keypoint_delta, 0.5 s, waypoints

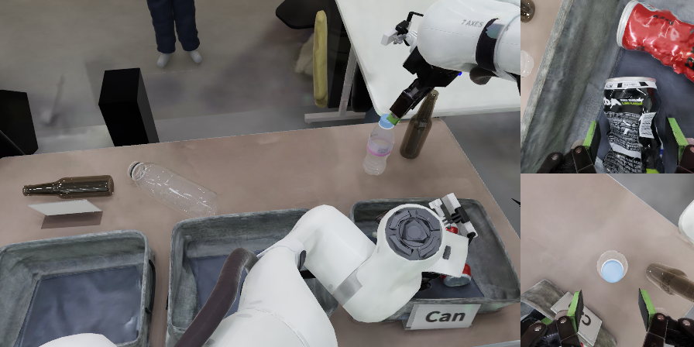R 295 542 645, -20 96 19, 70 0 72, 68. L 289 719 419, 29 86 43, 47 26 -84, 75. Camera 748, 0 75 66, 100 0 0

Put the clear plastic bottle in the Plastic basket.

R487518519504500503497500496 L497452485499500504503502496
